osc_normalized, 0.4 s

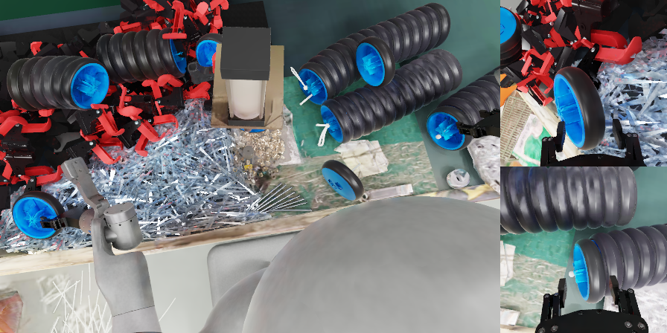R 347 -510 183, 55 2 -84, 27 -95 15, 55. L 303 521 95, 30 80 -52, 44 -60 -67, 61. Camera 115 74 944, 26 -4 -96, -17 -99 0

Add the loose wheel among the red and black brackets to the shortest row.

[0.000, 0.000, 0.000, 0.000, 0.000, 0.000, -0.58, 0.015, 0.039, -0.025, 0.000, 0.000, 0.000, -0.74]
